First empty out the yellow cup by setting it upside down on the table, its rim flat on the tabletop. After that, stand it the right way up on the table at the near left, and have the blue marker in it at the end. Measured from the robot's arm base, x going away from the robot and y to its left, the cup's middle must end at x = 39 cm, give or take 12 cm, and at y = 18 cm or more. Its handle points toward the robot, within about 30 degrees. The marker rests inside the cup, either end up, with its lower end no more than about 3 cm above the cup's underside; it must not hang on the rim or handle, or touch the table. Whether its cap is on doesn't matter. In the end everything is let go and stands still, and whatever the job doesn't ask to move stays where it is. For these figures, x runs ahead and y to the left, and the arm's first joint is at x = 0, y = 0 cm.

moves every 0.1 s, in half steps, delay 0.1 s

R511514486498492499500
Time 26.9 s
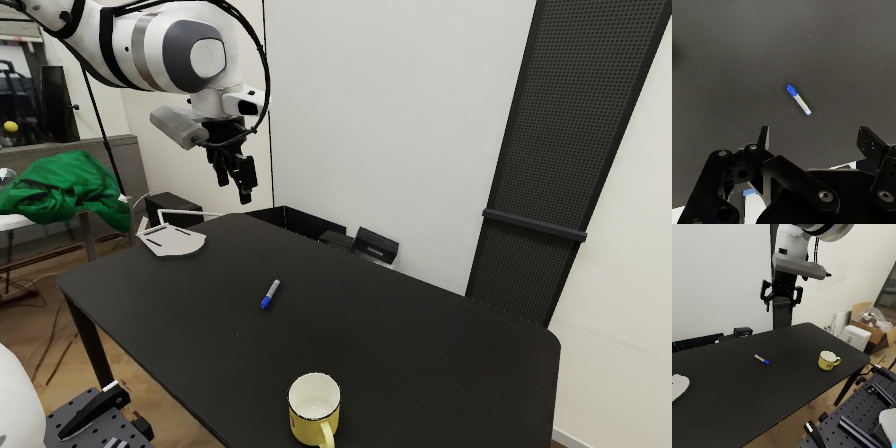C525 R450564409499598518432486572088e423466284

R522528468497484496500
R536544449495476496500
R547552436496472494500
R546548438498474495500
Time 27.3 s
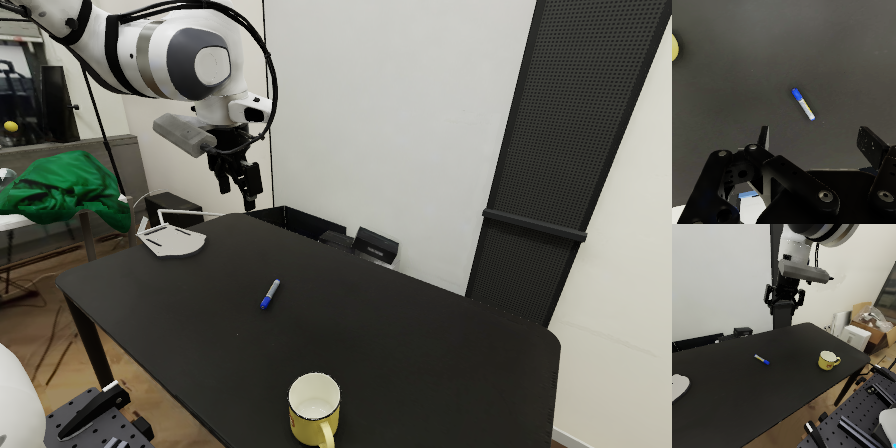C525 R453568405498599516427488567088e424466284

R546546433499472493500
R543544430499470493500
R546544424499470493500
R533530441501478494500
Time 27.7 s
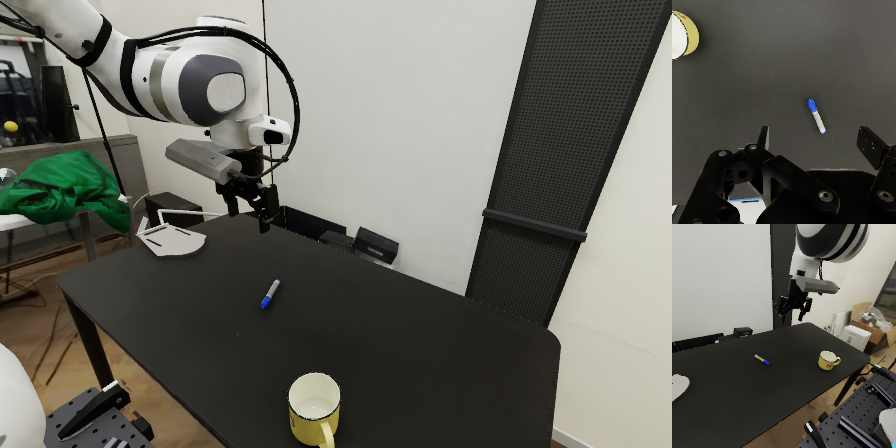C525 R460577397498599513418490556088e425466283

R536530440501478494500
R538532436501474494500
R546538429499470493500
R537528442501478494500
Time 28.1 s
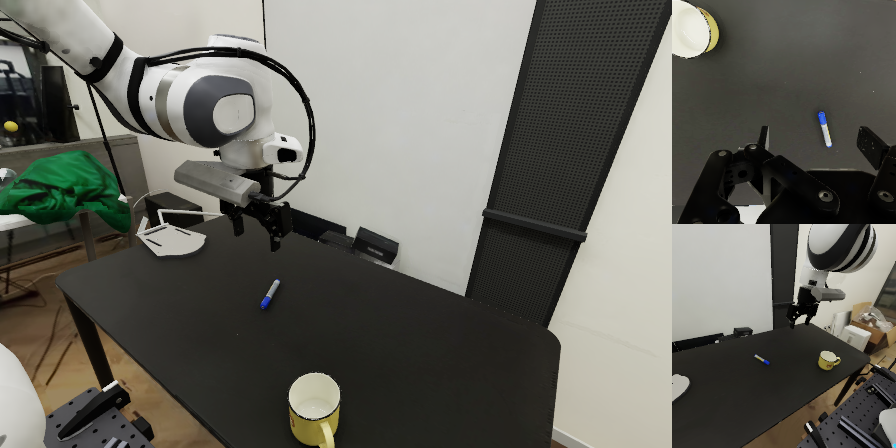C525 R465583389497599512412492547088e425466281

R539530439499478493493
R542532436500474491493
R548540428500472491495
R540530441499478493500
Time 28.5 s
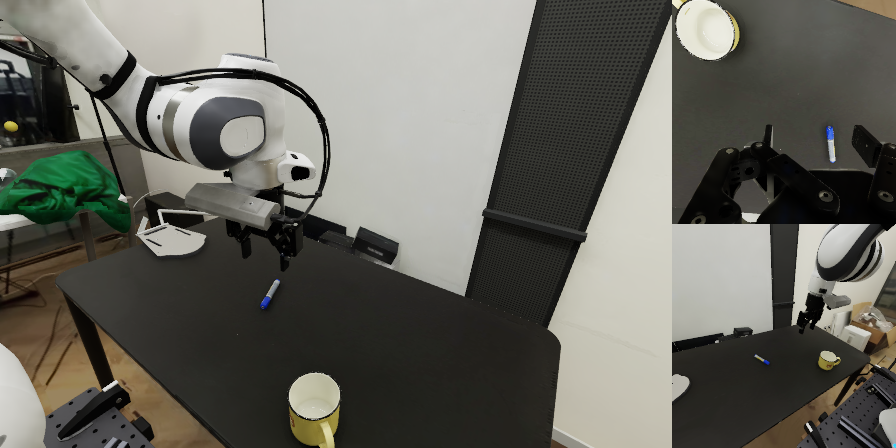C525 R470588382497599511408493538080e426466280

R541532438499478493491
R544534437499474493491
R550540429499470493495
R541532444499478493500
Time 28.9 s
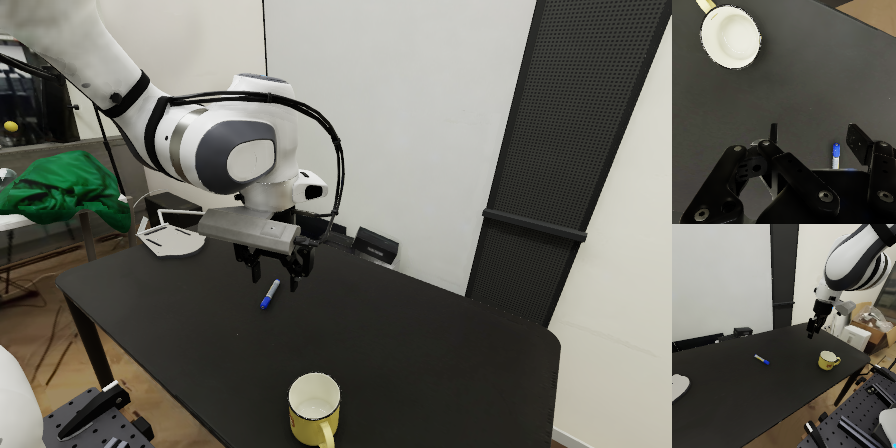C525 R476594372498600509403495525071e427466279

R541536444498476495491
R543540443496472494490
R549550435496468494493
R543540448498476495500
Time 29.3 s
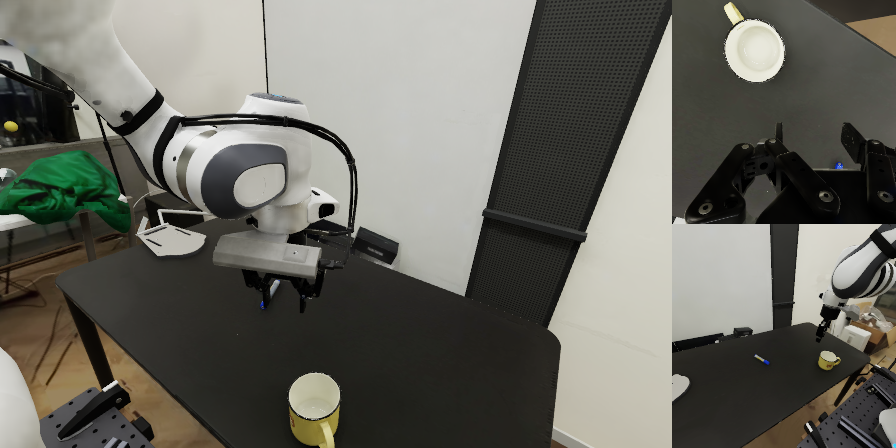C525 R482600364498600508401497513062e429466280

R541544447498474495491
R542548445496468494491
R546552442496466494494
R547558440494462495494
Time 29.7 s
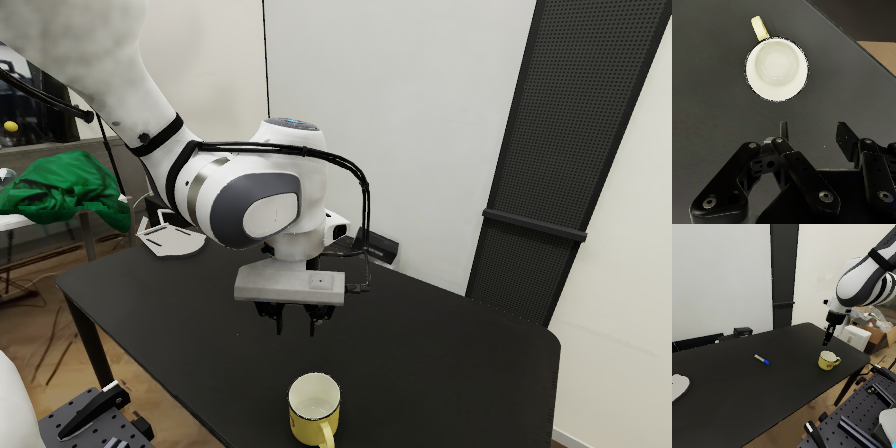C525 R487607357498600506400498500053e433466282

R541558447495462496494
R538552454495466496500
R527540467495474496500
R521534475495476496500
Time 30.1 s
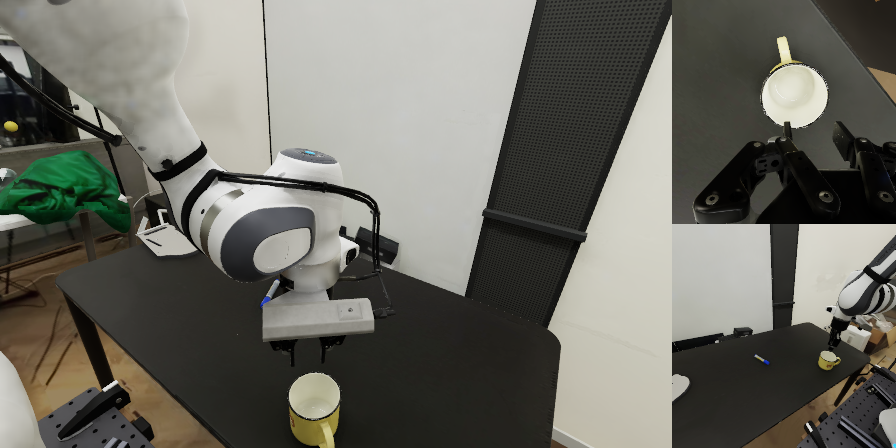C525 R492615349499600503401499483047e438466287

R519528480497476496500
R519526483497478496500
R519522485499480497500
R517520488499484497500
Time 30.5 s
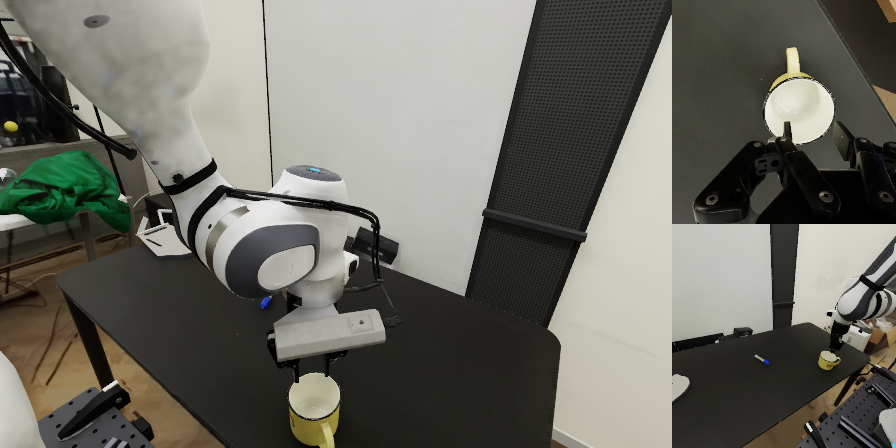C525 R494619347499600501404499473047e441467292

R515518492499484497500
R512518494499484497500
R512518499499484497500
R511514501499486497500
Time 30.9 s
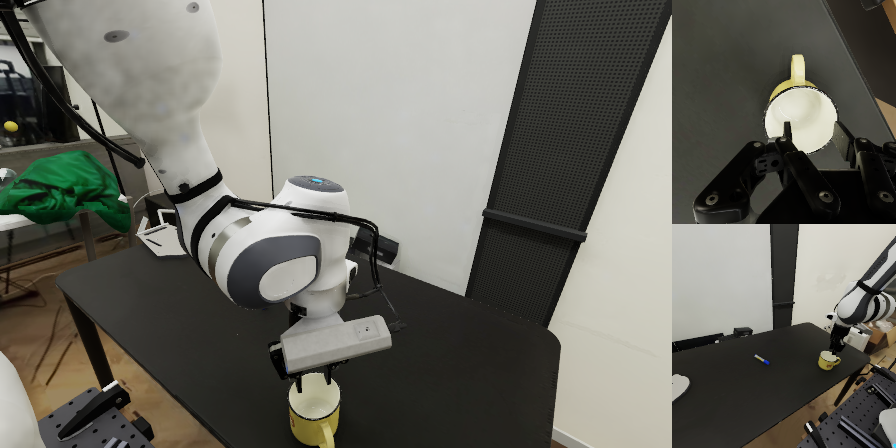C525 R495622345499600500406499466047e443468294

R510508503501490498500
R509504504
R509500504
R509498504
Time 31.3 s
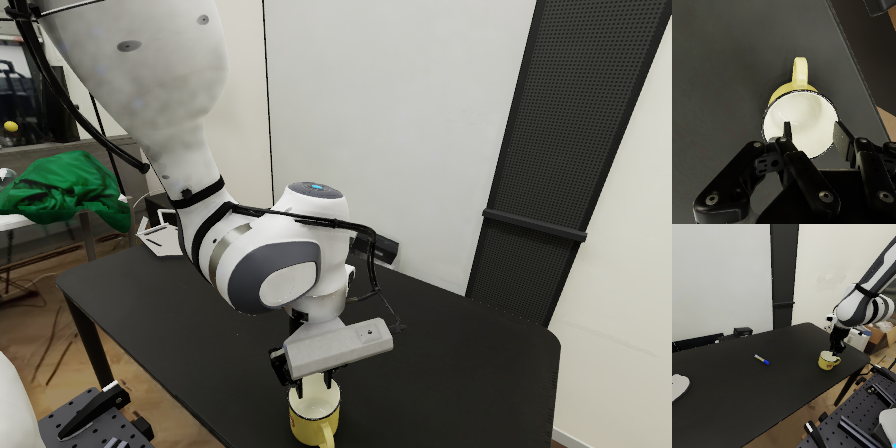C525 R495624344500600499408499462047e444468296

R508498506
R506498505
R505498504
hold
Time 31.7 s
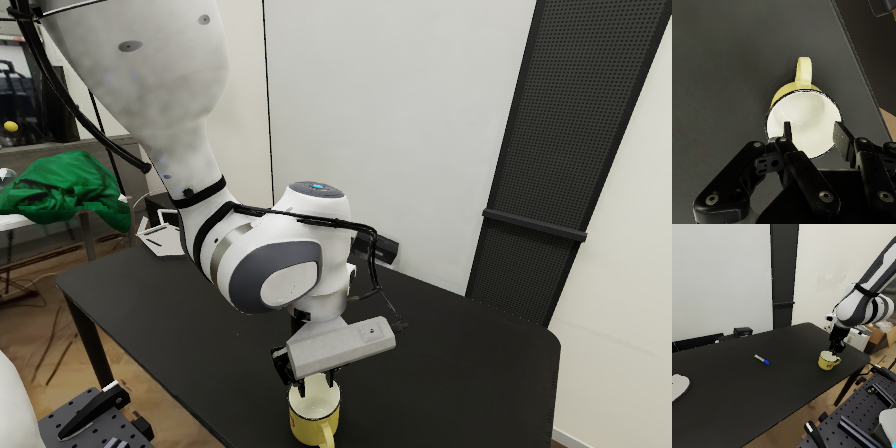C525 R496624345500600500408500461047e444468296

hold
hold
hold
R502482496
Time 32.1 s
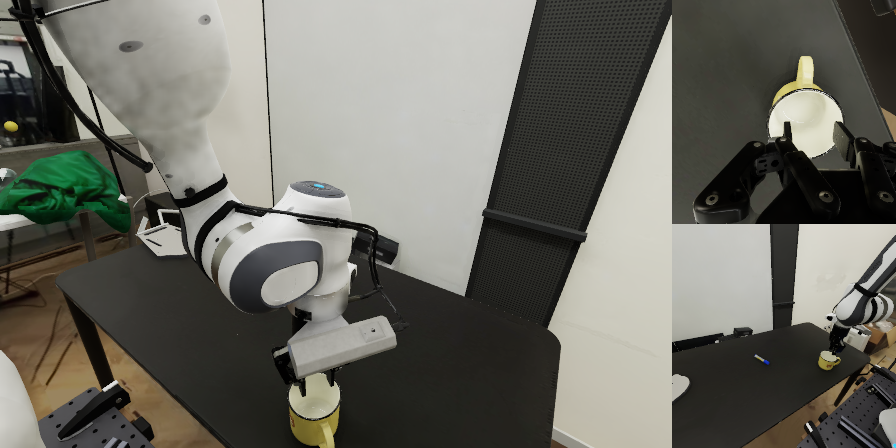C525 R496623345500600500408500461047e444468296

R503462493
R513470469
R522482442
R522514428
R518544422
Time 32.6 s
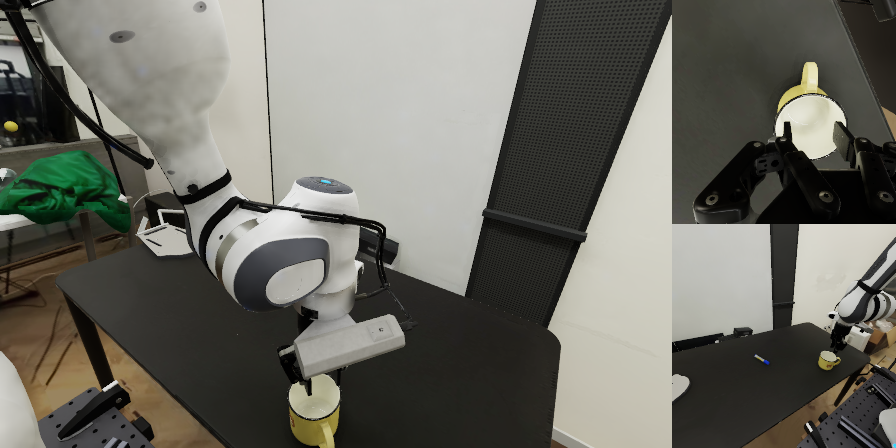C525 R499621344501600501408501461047e443468294

R510560434
R507570450
R504570464
R503562475
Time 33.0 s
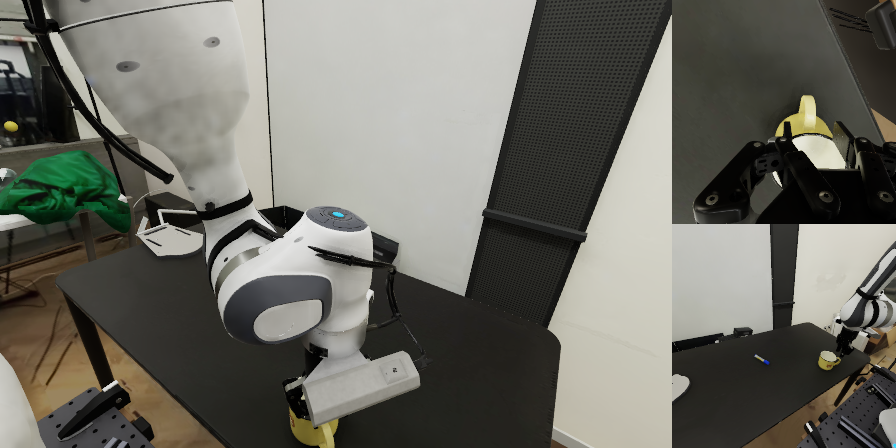C525 R502629334500600502408501462047e448470299

R502542487
R504534495
R504528502
R503526504
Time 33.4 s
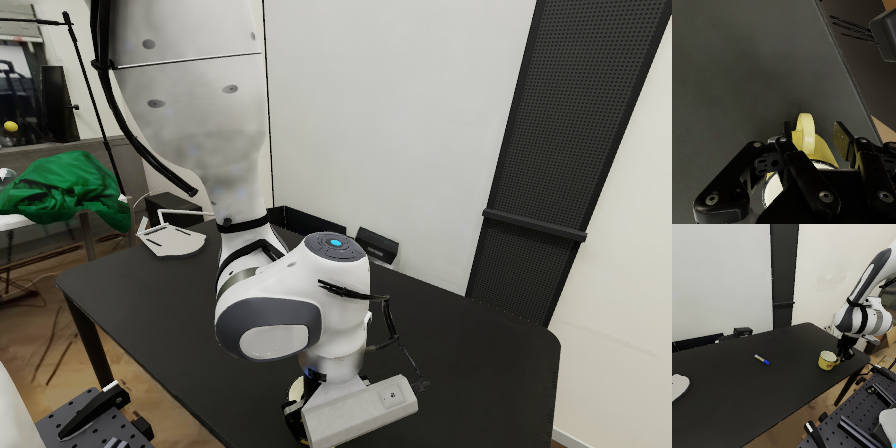C525 R502636331500600500408500461047e453473307

R501524503
R502520501
R501518503499500502489
R502518505499500502489
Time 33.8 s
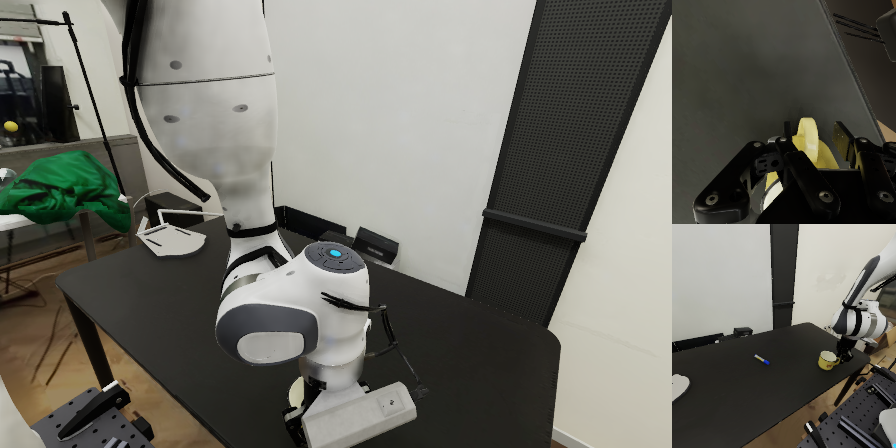C525 R502639331500600500408500461045e456475310

R500518509500500500492
R500514509
R499510506
R500506504
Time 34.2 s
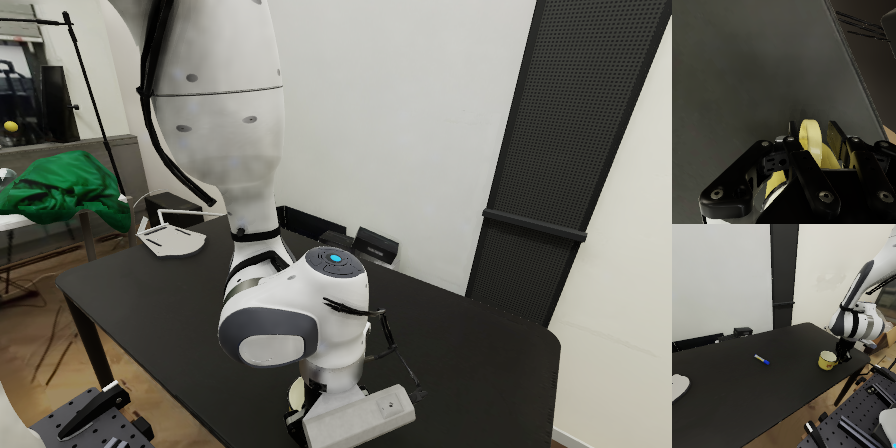C525 R502641332501600499408500461036e458476312

R501502503
hold
hold
hold
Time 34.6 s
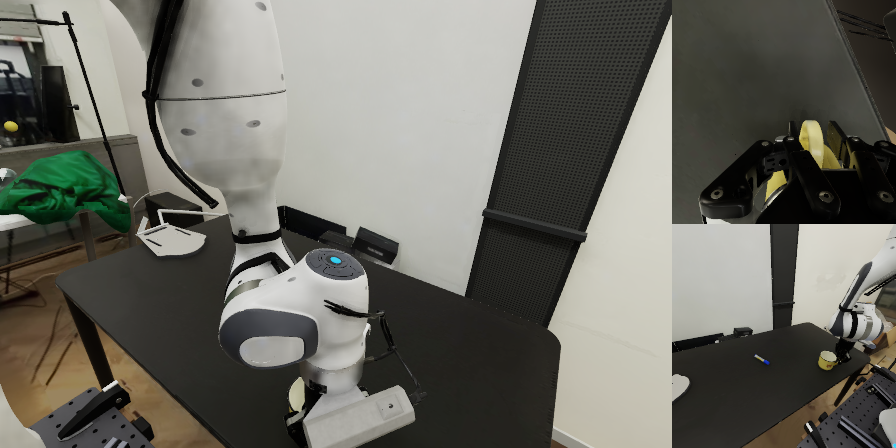C525 R502642332501600499408500461036e459477313

hold
hold
hold
hold
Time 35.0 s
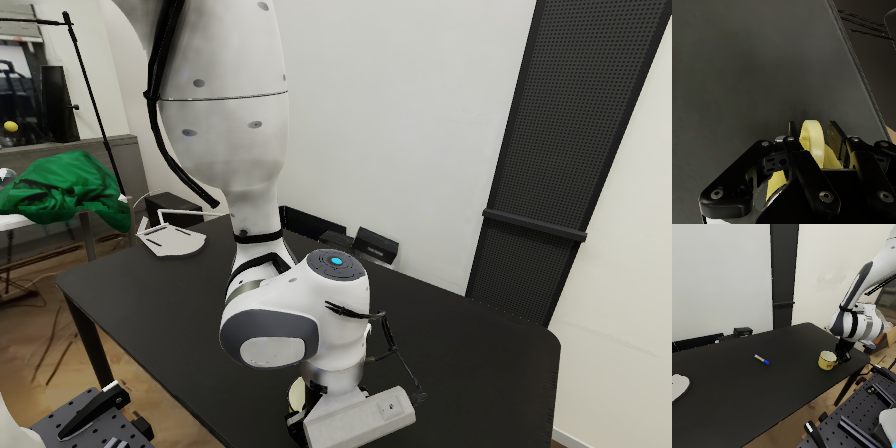C525 R502642332500600499408500461036e459477312

R497498501500500500464
R498498499500500500464
R498498499500500500468
R498498499500500500478
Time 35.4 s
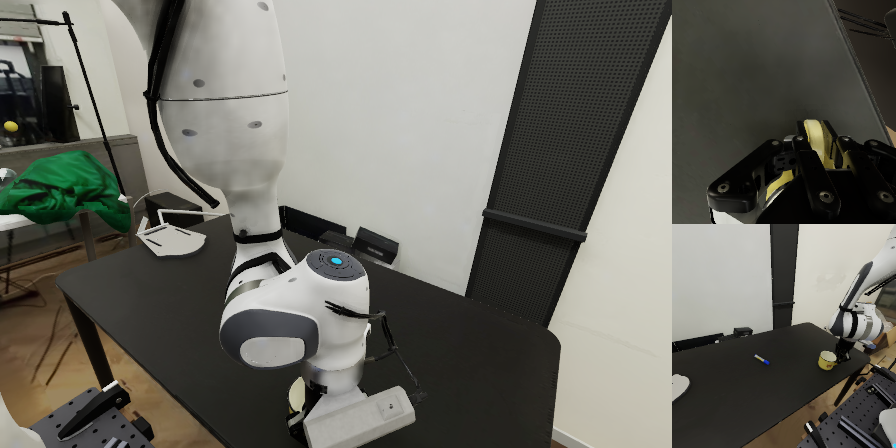C525 R502642332500600499408500461022e459477312

R498498499500500500486
R498498499500500500486
R498498499500500500486
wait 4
R499490502
R501480503497502501490
R503474504496502500490
R501472507494502499490
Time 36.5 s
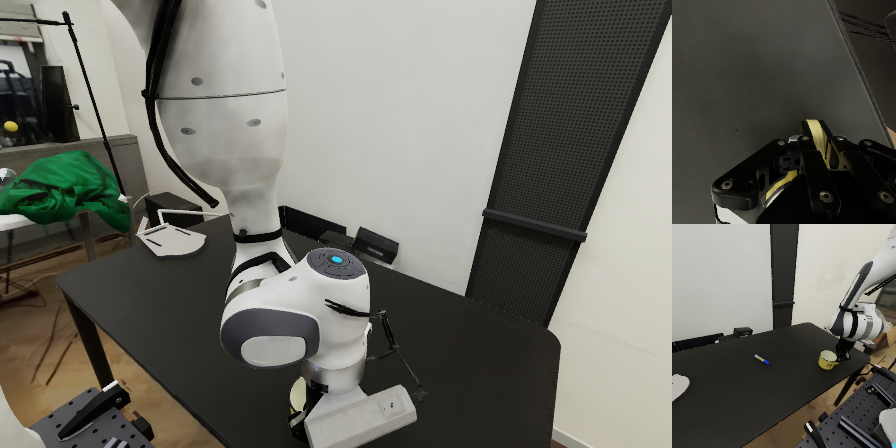C525 R503641332501600499408500461013e458477313

R499468511489502499490
R499468511487502498490
R503464512484504497490
R508460515480504495490
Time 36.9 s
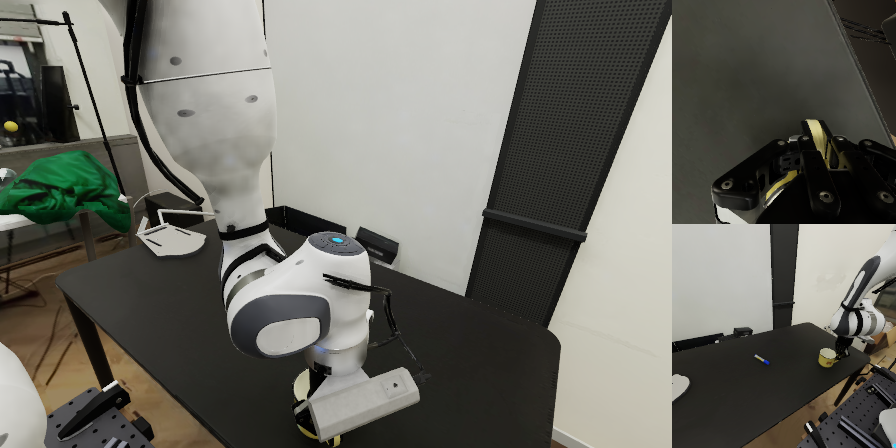C525 R504637333503600494408500460013e452475313

R518452522470506492490
R529446527463506489490
R542442534454508484490
R553440537450508480490
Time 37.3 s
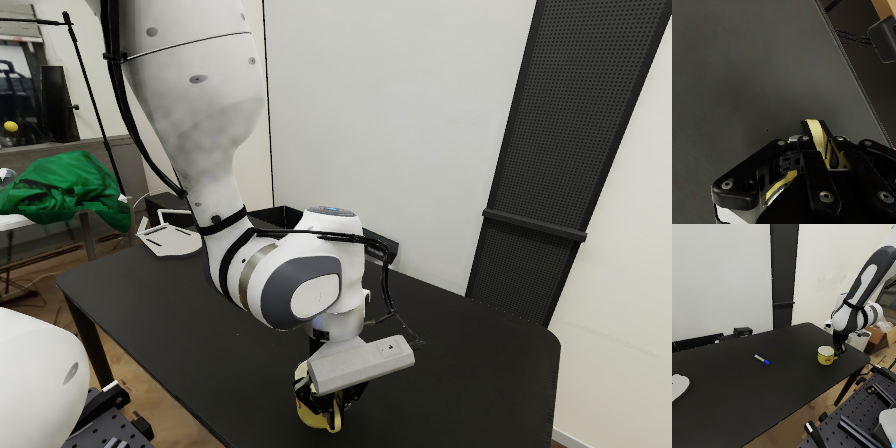C525 R505631336505598480408497461013e446473313

R563442535447506476490
R571448532443506475490
R577454529441506471490
R579460530439504470490
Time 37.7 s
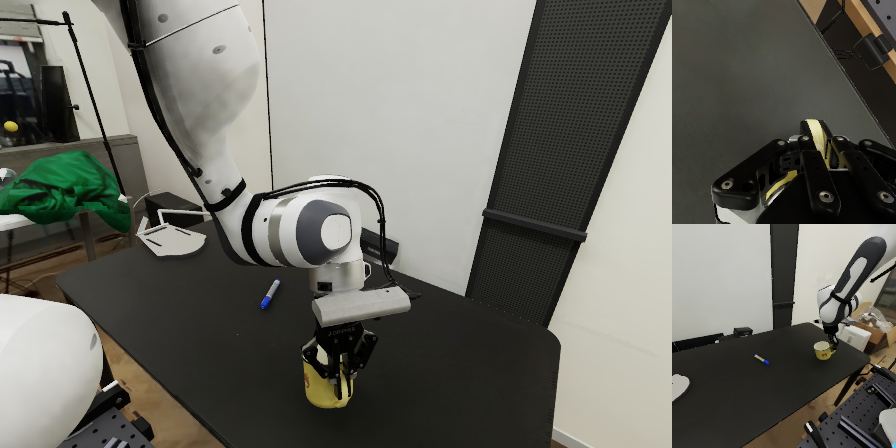C525 R508623343509591459407494465013e441475319

R580466532437502469490
R578470536437502469490
R579474538437502469490
R578478540438502468490
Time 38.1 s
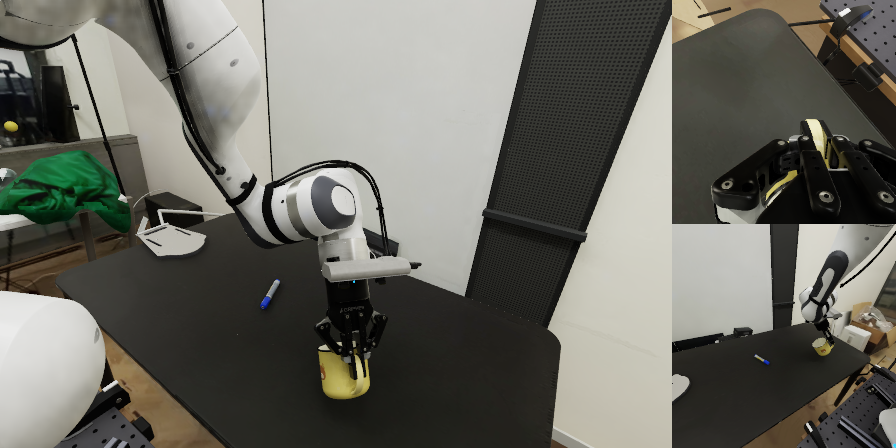C525 R514618347516576437406493468013e437484333

R577484542438502468490
R577488544437502469490
R577494544437502469490
R577500544437502469490
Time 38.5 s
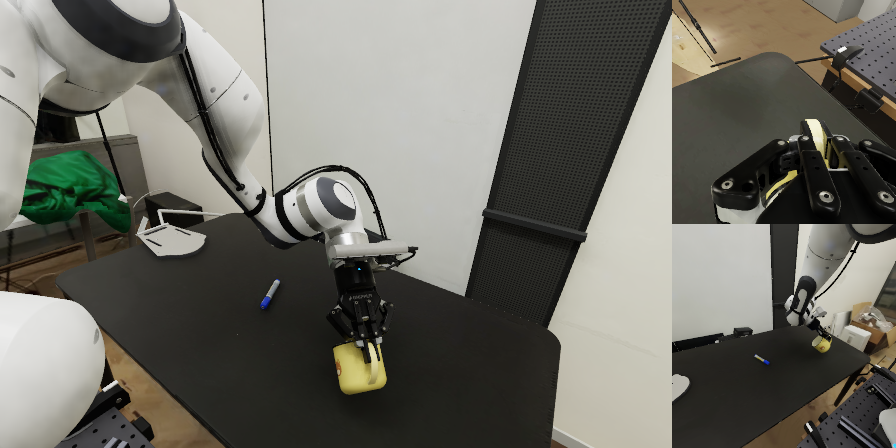C525 R520615352521558421405494470013e435497347

R576508546439502470490
R575514547439502470490
R568520544444500473490
R562524541450500476490
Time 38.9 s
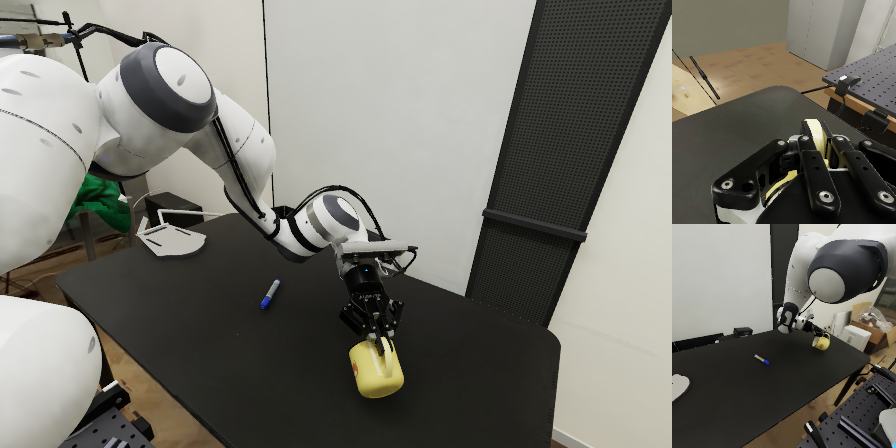C525 R527615358523530408403496474013e439521360

R551528536459498480490
R544528533466498483490
R534526526476496486490
R528526520483496489490
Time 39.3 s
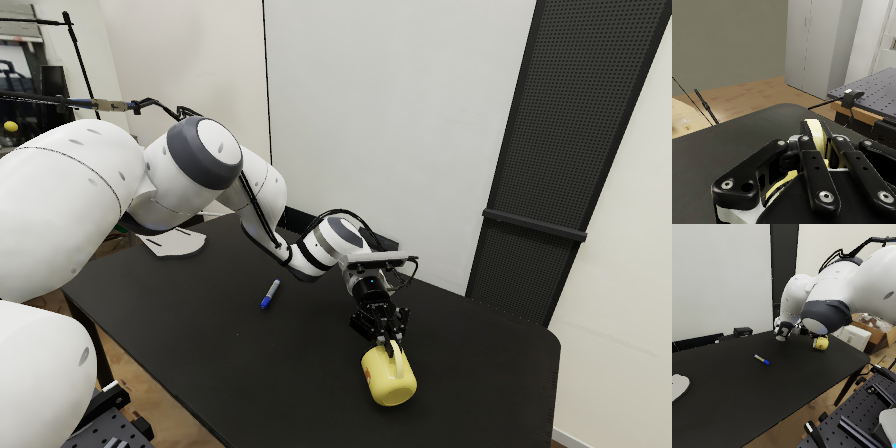C525 R532620361524513404403498476013e444541363

R522516515488496492520
R517504511490498493520
R514498507492498494520
R513496506492498494511
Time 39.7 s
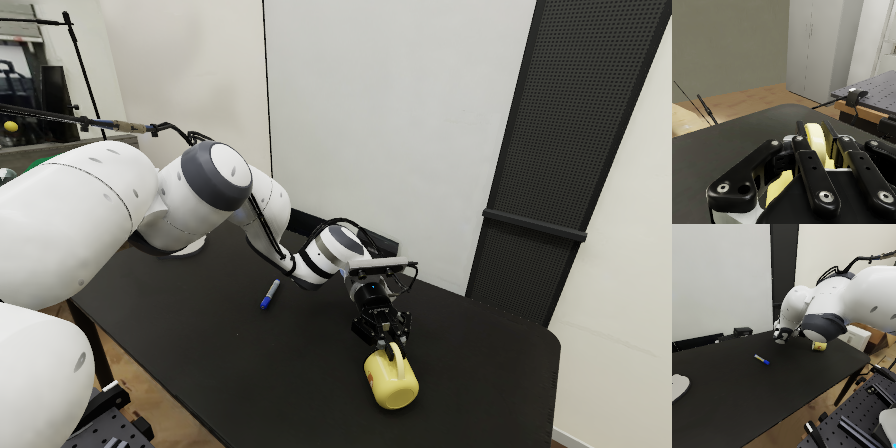C525 R534623363524509403403498476027e447548363

R512496503492498494500
R511498501492498494500
R509502500494498495500
R507506499495498496500
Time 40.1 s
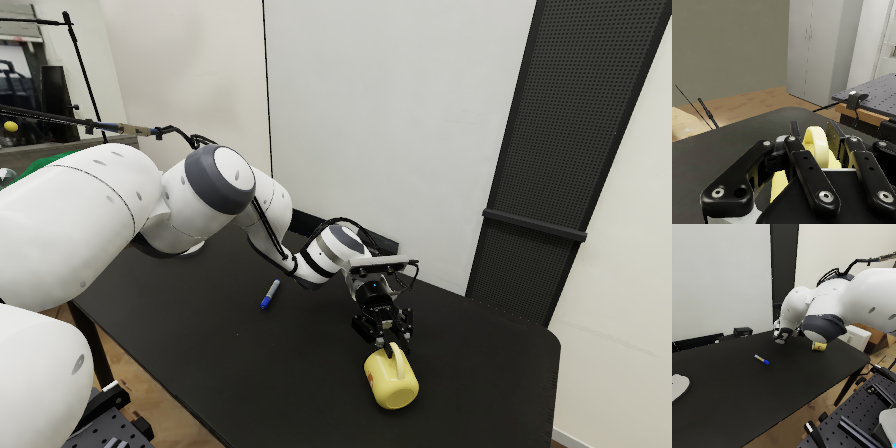C525 R535622363524507403403499475034e448549363

R504504502
hold
hold
R497498501
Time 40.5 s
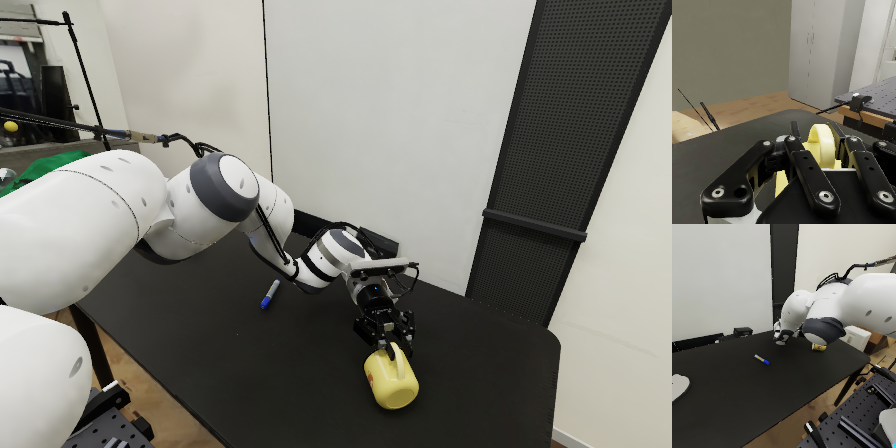C525 R536623363525505403403500474034e449552363

R498490499506500501531
R497484496508500502531
R497482496518500504527
R498484495527500509518
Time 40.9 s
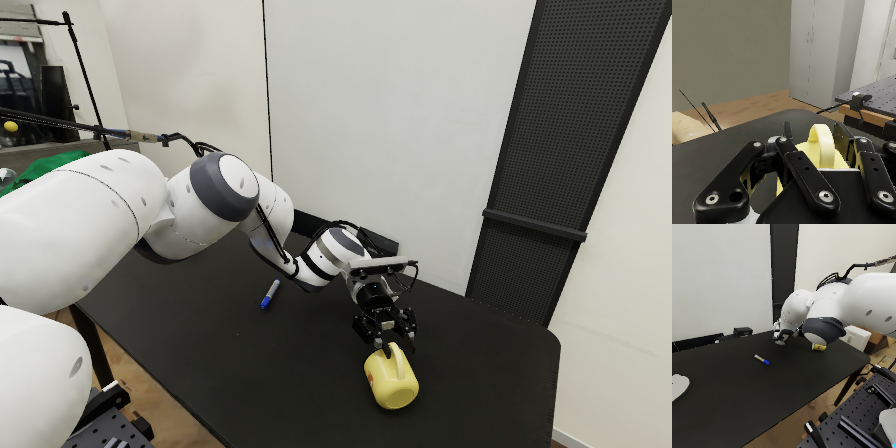C525 R536622364526506404403501474052e449550363

R495488493539500512508
R486492489547502514500
R476498486554504517500
R466502483559504520500
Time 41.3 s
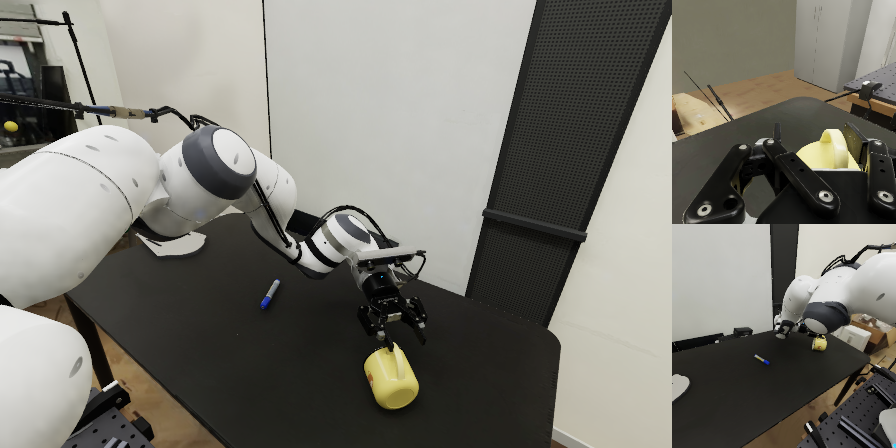C525 R540620366527520406404502472065e449540362

R462506482561504521500
R457508479563504522500
R455510478562504523500
R453512477562504523500
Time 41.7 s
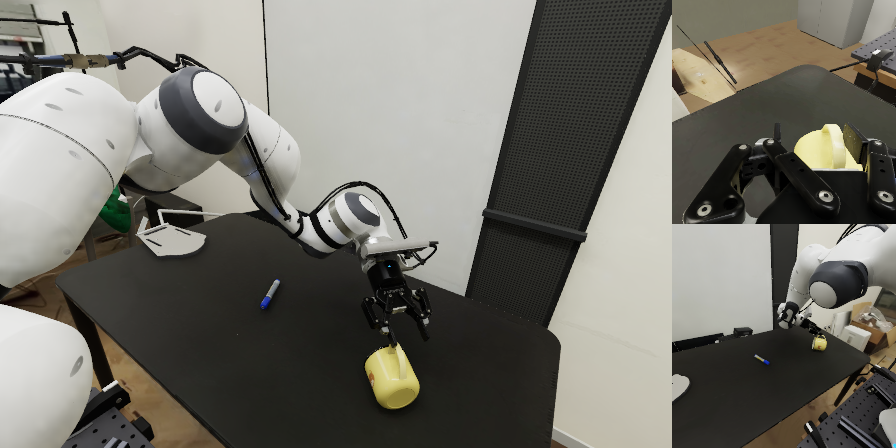C525 R541620367526546415404503472065e448522359

R454512480564504524500
R455512483564504524500
R457510484566502525500
R459510484565500527500
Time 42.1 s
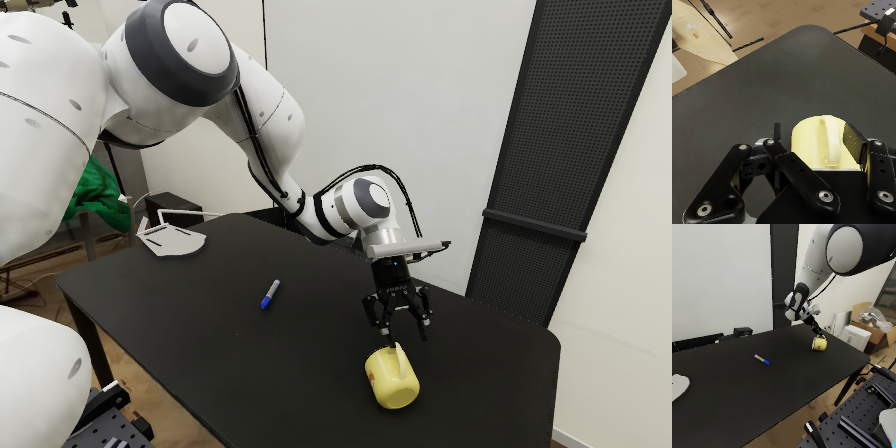C525 R540621366521569431404504474065e449506351

R458508486565500527500
R458506486564500524500
R459504489564500524500
R461504490565498523500
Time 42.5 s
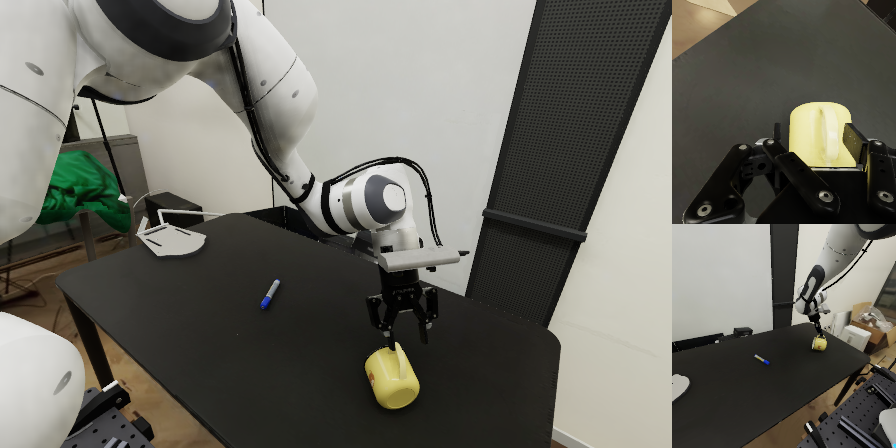C525 R539622366514587453403502475065e452493340

R461502490563498522500
R463500489562498519500
R465498490562498519500
R468498489561498516500
